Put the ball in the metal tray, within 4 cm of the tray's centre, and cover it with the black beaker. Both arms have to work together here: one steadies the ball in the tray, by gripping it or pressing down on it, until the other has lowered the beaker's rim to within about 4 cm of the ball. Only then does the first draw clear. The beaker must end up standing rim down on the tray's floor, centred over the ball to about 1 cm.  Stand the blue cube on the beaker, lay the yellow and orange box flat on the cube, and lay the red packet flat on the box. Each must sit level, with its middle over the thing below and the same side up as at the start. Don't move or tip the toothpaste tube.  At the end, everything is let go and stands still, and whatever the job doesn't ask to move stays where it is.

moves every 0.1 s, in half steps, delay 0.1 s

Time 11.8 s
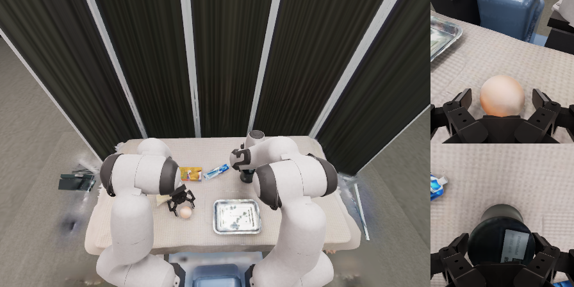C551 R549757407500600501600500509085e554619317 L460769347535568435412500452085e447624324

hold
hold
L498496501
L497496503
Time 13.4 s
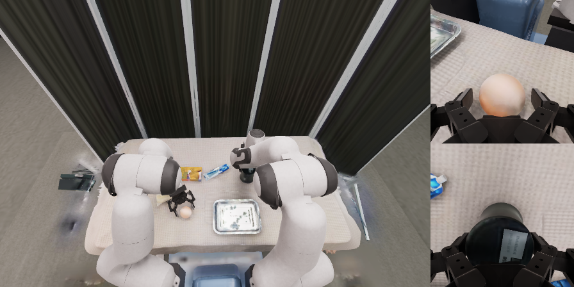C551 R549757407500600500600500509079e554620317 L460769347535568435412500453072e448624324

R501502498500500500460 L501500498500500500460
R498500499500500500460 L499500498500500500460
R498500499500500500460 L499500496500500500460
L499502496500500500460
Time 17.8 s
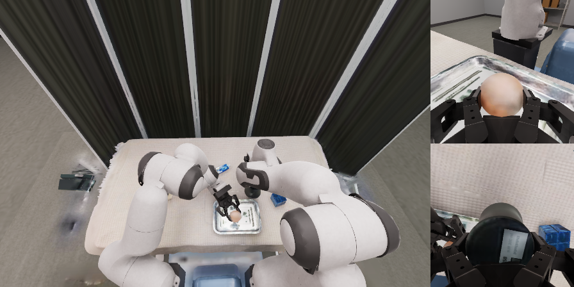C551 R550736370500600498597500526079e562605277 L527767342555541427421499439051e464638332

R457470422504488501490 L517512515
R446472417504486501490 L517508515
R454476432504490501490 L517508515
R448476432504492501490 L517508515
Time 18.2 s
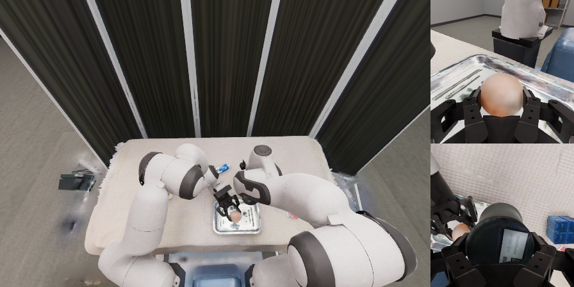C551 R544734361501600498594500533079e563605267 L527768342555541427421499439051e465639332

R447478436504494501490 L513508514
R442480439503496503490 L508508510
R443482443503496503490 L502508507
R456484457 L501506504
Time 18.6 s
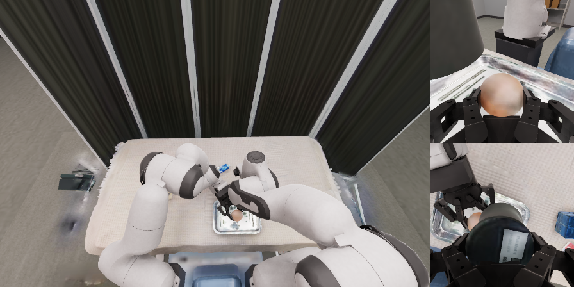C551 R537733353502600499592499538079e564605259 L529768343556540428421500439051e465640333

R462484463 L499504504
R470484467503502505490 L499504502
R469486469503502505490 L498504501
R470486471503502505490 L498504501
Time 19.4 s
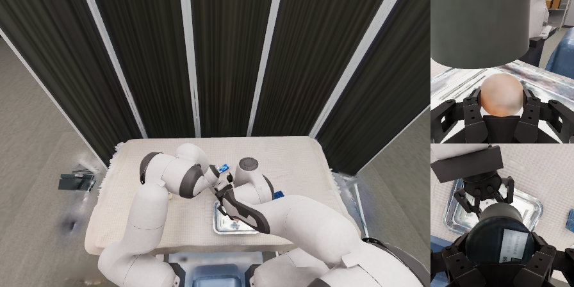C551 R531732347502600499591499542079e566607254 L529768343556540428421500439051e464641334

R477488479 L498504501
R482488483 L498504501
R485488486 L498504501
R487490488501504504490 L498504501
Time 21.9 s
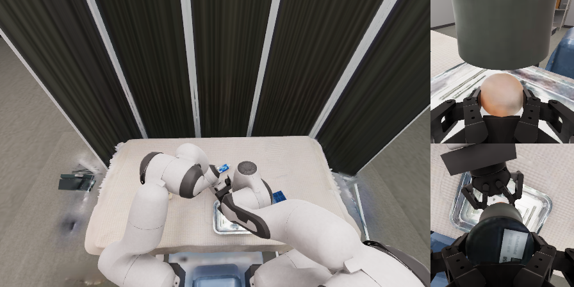C551 R529734343500600498592500540079e567607253 L529768343556540428421500439051e464641334

R498528508 L498504499
R498526508 L498504499
R498526508 L498504499
R498526508 L498504499
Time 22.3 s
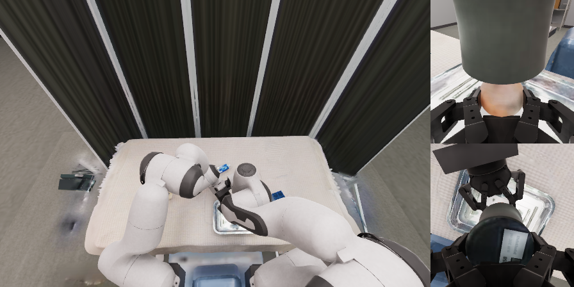C551 R529737343500600498592500540079e566606256 L529768343556540428421500439051e464641334

R496522507 L498504499
R496516507
R496512507 L498504499
R498508508 L498504499
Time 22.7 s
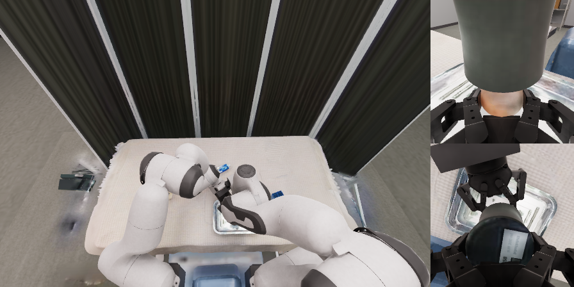C551 R529739343500600498592500540079e565606258 L529768343556540428421500439051e464641334

R498506508 L498504499
R498506506 L498504499
R499504504 L498504499
L498504499
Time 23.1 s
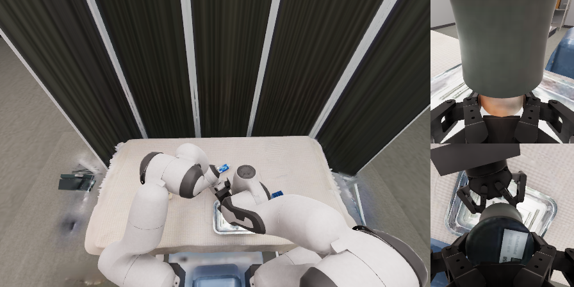C551 R528740344500600500592500540079e565605259 L529768343556540428421500439051e464641334

hold
L498504499
hold
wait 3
L498504501501500502534
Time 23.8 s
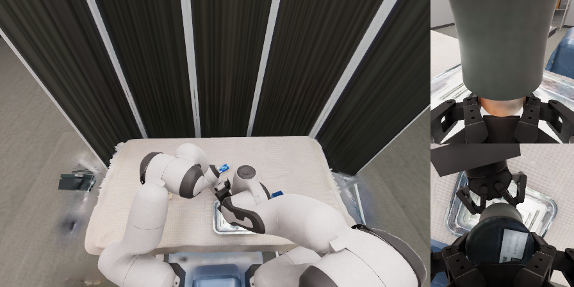C551 R528740344500600500592500540079e564605260 L529768343556540428421500439051e464641334

L498502501501500502534
L496502501501500502534
L496498501499500502527
L487484511500500500518
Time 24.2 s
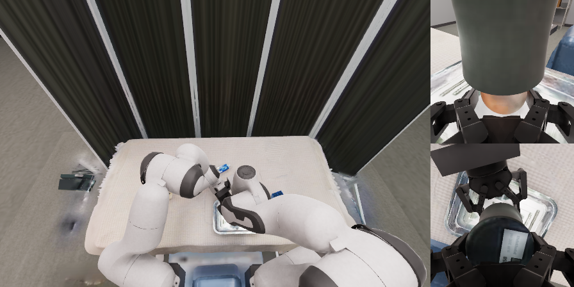C551 R528740344500600500592500540079e564605260 L529770344556541428421500438076e464641334

L477472523500500500509
L468460535
L460450539
L454436539
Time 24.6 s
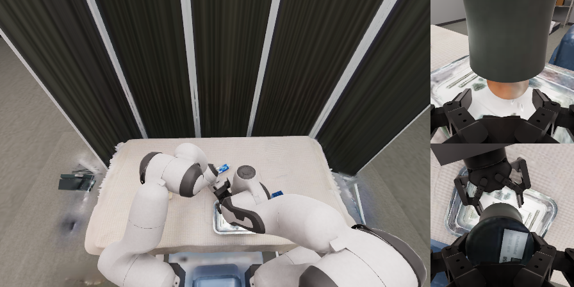C551 R528740344500600500592500540079e564605260 L527770349559541430423501436085e463642335

L450426538496506501500
L449422536496508501500
L450420532497508503500
L462434517497508503500
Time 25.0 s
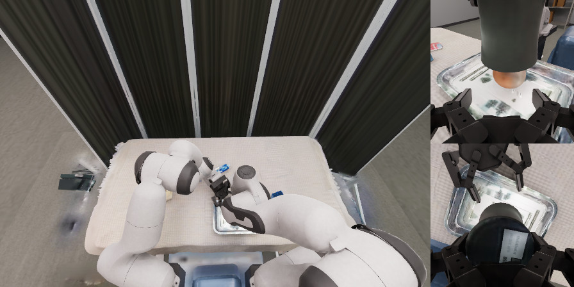C551 R528740344500600500591500540079e564605260 L521764357559541430423502436085e460641336

L475448501497508503500
L483460487495508503500
L487466480495508503500
L487468480495508503500
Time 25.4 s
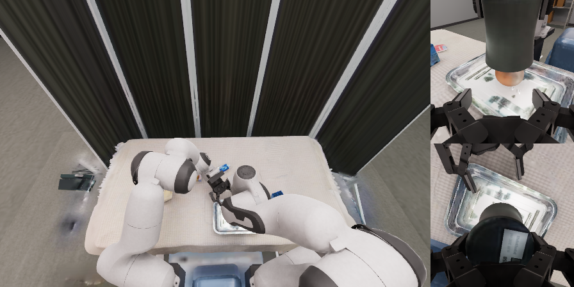C551 R528740344500600500591500541079e564605260 L519761360559541430423501436085e458639335

L487470480497508503500
L490472485498506501500
L492478490
L494486492
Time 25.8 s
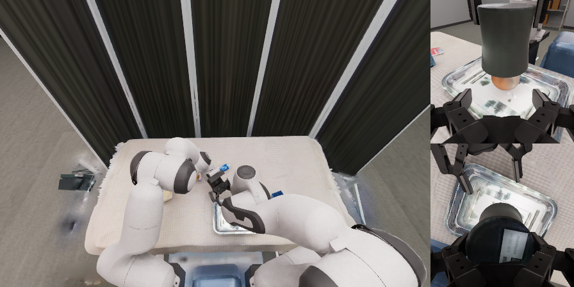C551 R528740344500600500591500541079e564605260 L519758358556540428421500439085e458638335

L496496493
L498502493
L499504496
L501504498
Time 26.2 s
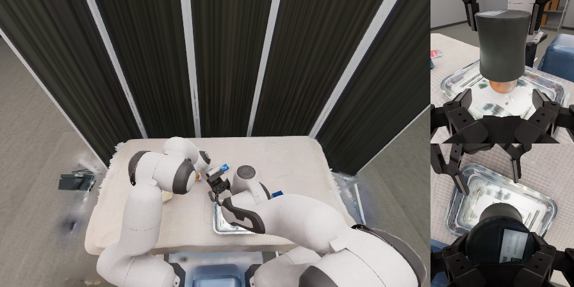C551 R528740344500600500591500541079e564605259 L518757357556540427421499439085e457637334

L502504501
L503502503
L503502503
L503502505
L503502505
L501502504
L503502505
L503502505
L489502518509490505500
L473502530516482511500
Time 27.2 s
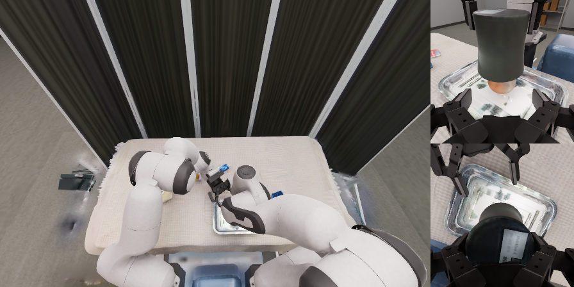C551 R528740345500600500591500541079e564605259 L517757358556541428421499438085e457636333

L455498544520470518500
L442492546523462523500
L435488549524458527500
L434486546523456529500
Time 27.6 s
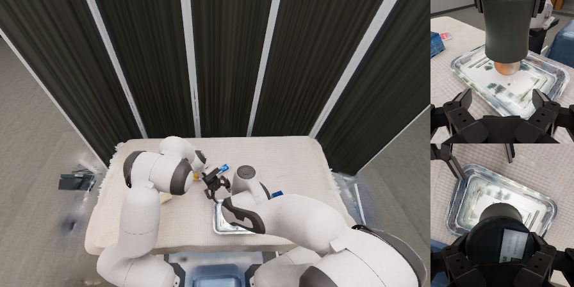C551 R528740345500600500591500541079e564605259 L510759367560555442431501428085e455631329

L436486545521456530500
L437486543518454532500
L437490541518454534500
L437490541516454533500
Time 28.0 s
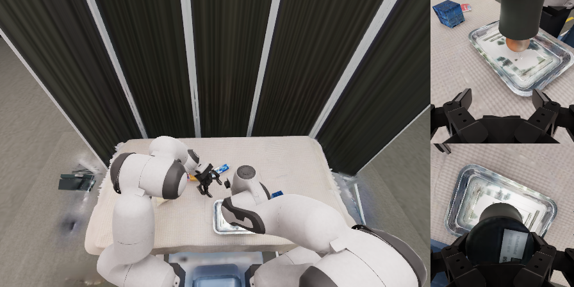C551 R528740345500600500591500541079e564605259 L499758376560571463447501415085e452624322

L437492541513454535500
L437492543511454534500
L436494545509454536500
L434496544508454538500
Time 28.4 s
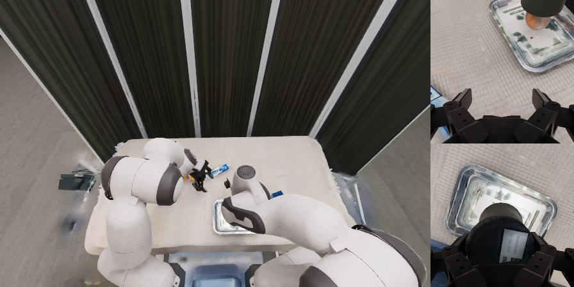C551 R528740345500600500591500541079e564605259 L489757385553583482466501406085e451619316

L430498543506456539500
L428498543504456540500
R502516492 L428498543502456540500
R504534485 L428498545500456539500
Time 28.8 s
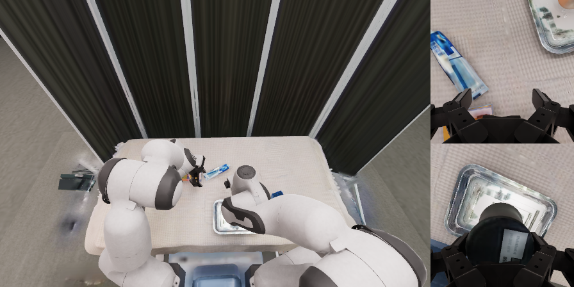C551 R528740344500600500591500541079e564605260 L479756394538592496487501401085e452617313

R504554485 L427500547497456541500
R503566488 L432500546498458539500
R499560496 L451502536497468528500
R498558501 L460506535498472524500
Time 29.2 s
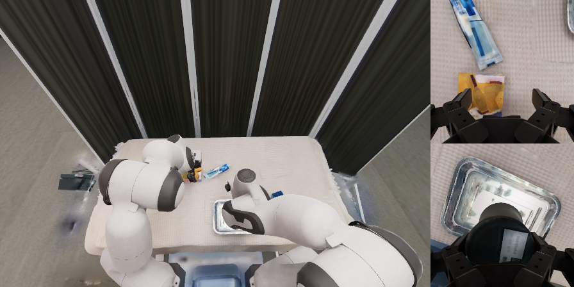C551 R529746342500600499591500541079e563605263 L469755400521598502506500400085e453617312

R496552505 L462512533496474524500
R496548505 L461514535496476524500
R496544505 L466516534494478521500
R496536505 L475518524496484515500
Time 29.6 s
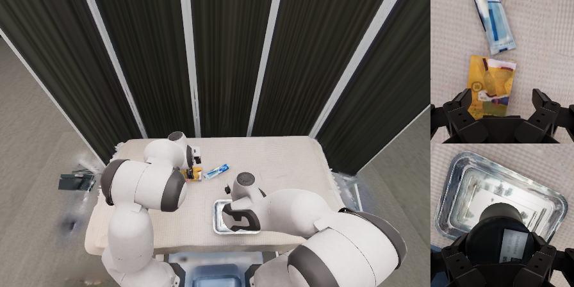C551 R529751342500600499591500541079e560605269 L464754404511599503516501401085e455618312

R496530505 L478518519494486515500
R496526505 L479518515492488512500
R496524505 L479516515492486512500
R496524505 L479514515492486512500
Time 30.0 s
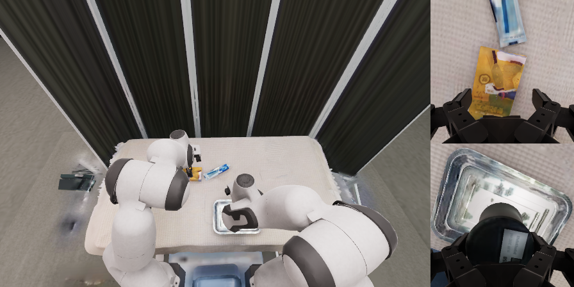C551 R529753342500600498591500541079e559605273 L462754407507600503521502402085e456619314

R496524505 L479514515492486514500
R498524506 L482514514492488512500
R498520506 L487514511491492510500
R498518506 L490514506492494508500
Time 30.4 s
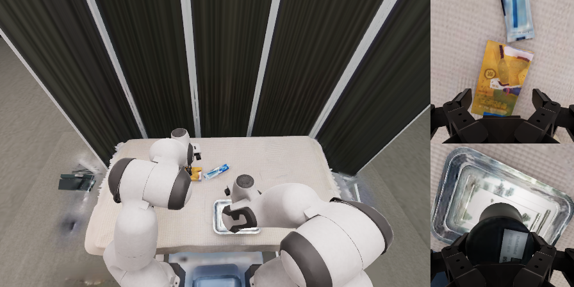C551 R529755342500600498591500541079e558605274 L460754409503600503525502403085e457620314

R498514506 L491514504492496506500
R498514508 L491514502495496505500
R498512508 L492514500495496505500
R498512508 L494514500495496505500
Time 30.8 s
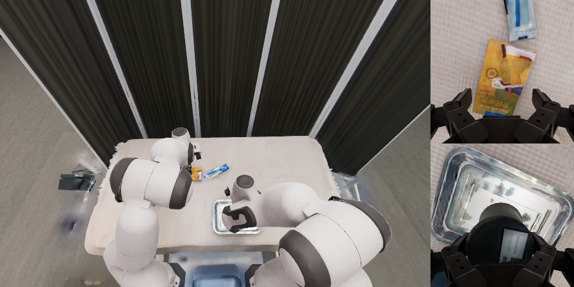C551 R529755342500600499591500541079e558605275 L459754409502600502526502403085e458620315

R499512504 L494512500495496505500
R499510502 L498508501
R500506500 L498504501
hold
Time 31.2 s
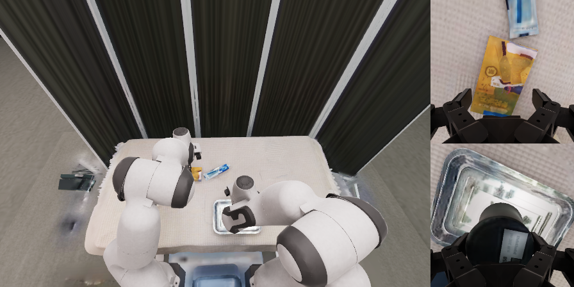C551 R529756342500600500591500541079e557605277 L459756409500600500527500404085e459621316

hold
hold
hold
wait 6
R500502500500500500514
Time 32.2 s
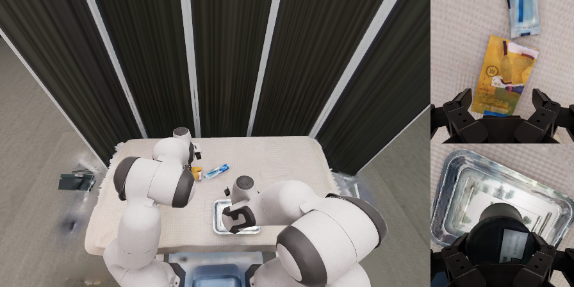C551 R529756343500600500591500540079e557605277 L459756409499600500528500404085e459622317

R501502498500500500506
R503500497500500500506
R504496495
R504474495
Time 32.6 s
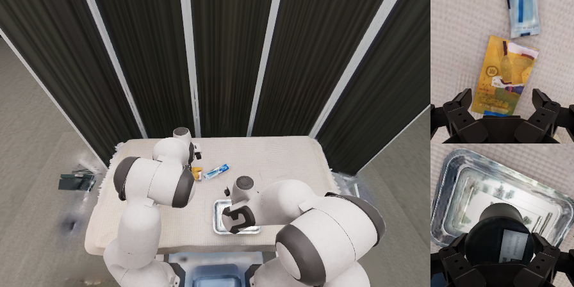C551 R529757342500600500591500540085e557605277 L459756409499600500528500404085e459622317

R503454497
R503436497
R504420495
R504410495
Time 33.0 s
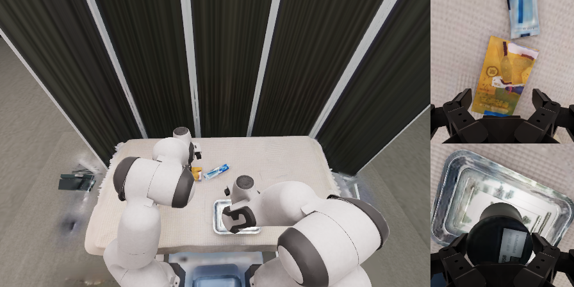C551 R529754343500600500591500540085e559605273 L459756409500600500528500404085e459622316

R504408493
R516412496
R529418500
R555444511
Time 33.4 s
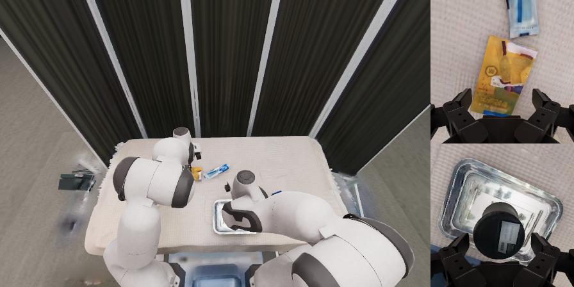C551 R529744344500600501592500540085e563605263 L459756409500600500528500404085e459621316

R578468519498502501500
R591488523
R595502524
R595510526496500501500
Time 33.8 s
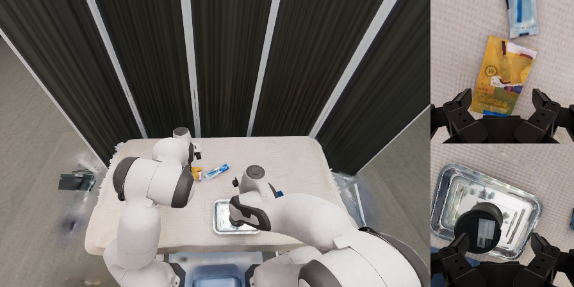C551 R541742348500600501593499538085e565605260 L459756409500600500528500404085e459621316

R590514528
R562508525
R561510529
R566510532499498502500
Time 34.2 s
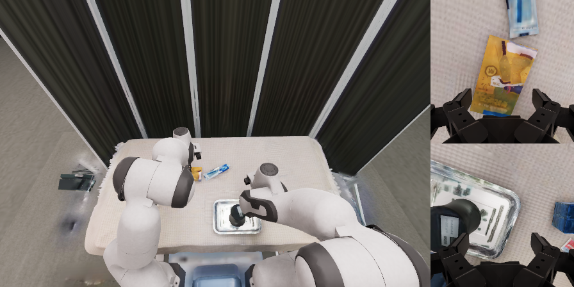C551 R553744351500600500593500536085e565605265 L459756409500600500528500404085e459621316

R577514537
R562508531
R566512532
R567514535498498499500
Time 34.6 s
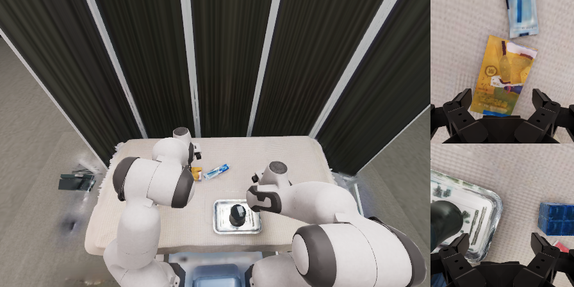C551 R563747355500600501594500535085e565605271 L459756409500600500528500404085e459621316

R578516540
R562512531
R566514532
R564514532498498499500
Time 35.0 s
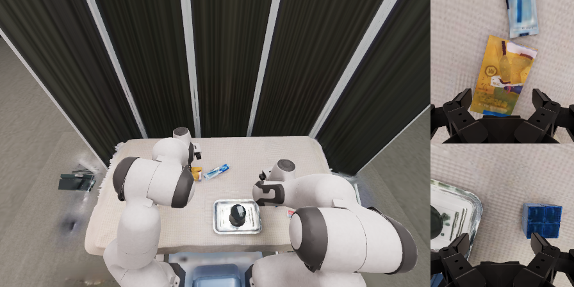C551 R573750359500600500594499534085e566605278 L459756409500600500528500404085e459621316

R561514533
R558512532
R541506526
R533504523
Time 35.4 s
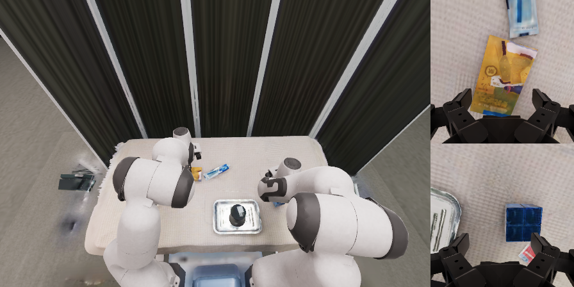C551 R582753362502600500594498534085e566606285 L459756409500600500528500404085e459621316

R526502519501500504500
R522500518
R521498516
R519498515
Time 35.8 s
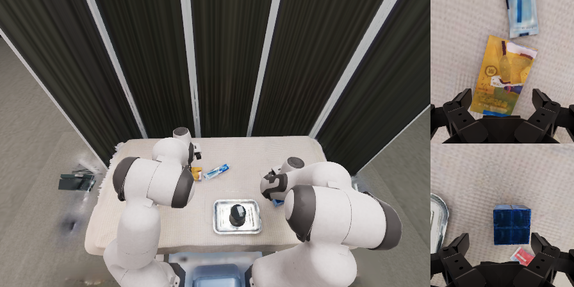C551 R585754364502600500594498533085e566607289 L459756409500600500528500404085e459621316

R517496515
R517496515
R515496514
R511494513
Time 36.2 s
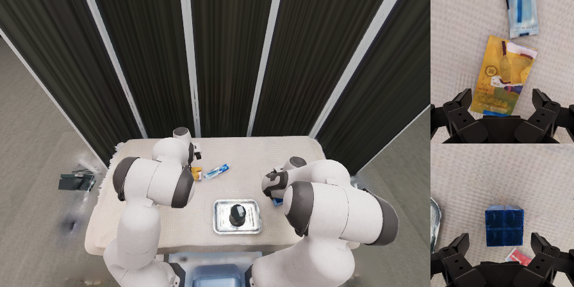C551 R588755365502600500594498533085e567607291 L459756409500600500528500404085e459621316

R505492512
R502490509
R498490508
R498488508
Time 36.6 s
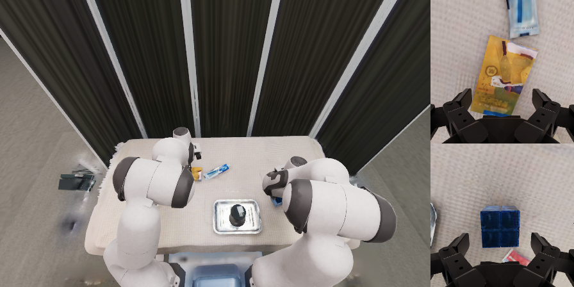C551 R589756366502600500594499533085e567608292 L459756409500600500528500404085e459621316

R498490506
R497490503
R496494499
R495494496
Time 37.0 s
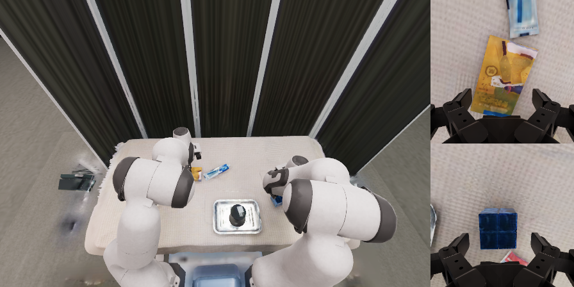C551 R590755367501600501594499534085e567608292 L459756409500600500527500404085e459621316

R493496496
R493496496
R493496496
R494494498
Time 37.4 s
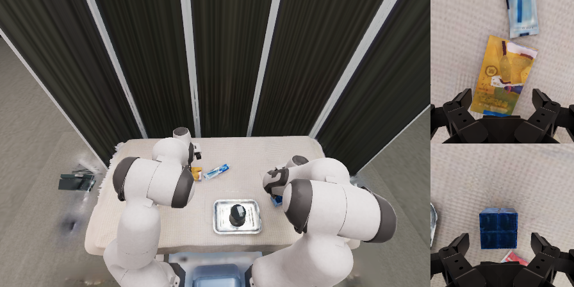C551 R589755367500600500594500534085e567608292 L459756409500600500527500404085e459621316

R496496499
hold
hold
hold
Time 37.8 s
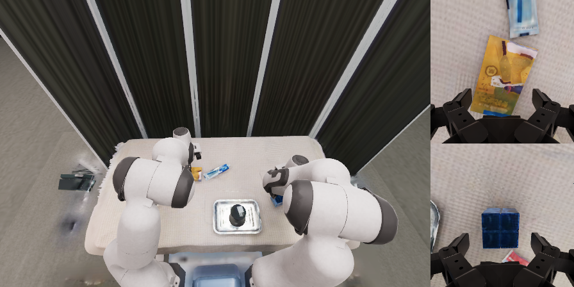C551 R589754367500600500594500534085e567608292 L459756409500600500527500404085e459621316

hold
hold
L502502501500500500465
L502502501500500500465
L502502501500500500468
